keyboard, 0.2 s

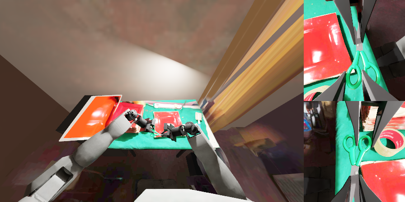R 76 624 252, -76 65 8, 12 1 99, 13. L 4 617 280, 68 71 -19, -27 0 -96, 26. Base. Camera 742, 0 72 69, 100 1 0

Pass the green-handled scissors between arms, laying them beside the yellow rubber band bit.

R> a1 f1 s1 x6 L> a1 f1 w1 z14
